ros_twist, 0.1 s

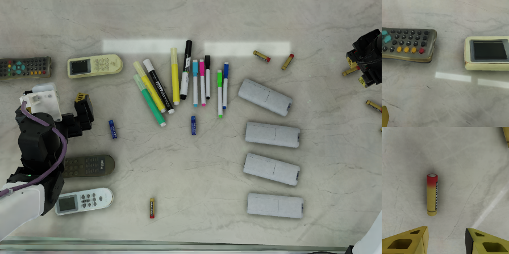R 434 -366 54, -2 0 -100, -89 -45 2, 28. L 370 305 50, 83 16 -53, 17 -98 -4, 93. Camera 151 -1 847, 20 1 -98, 0 -100 -1

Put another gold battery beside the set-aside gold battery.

right_twist: {linear: {x: 0.018, y: -0.006, z: -0.045}, angular: {x: 0.00, y: 0.00, z: 0.00}}
right_gripper: {position: 0.028}
left_twist: {linear: {x: 0.000, y: 0.000, z: 0.000}, angular: {x: 0.00, y: 0.00, z: 0.00}}
left_gripper: {position: 0.093}
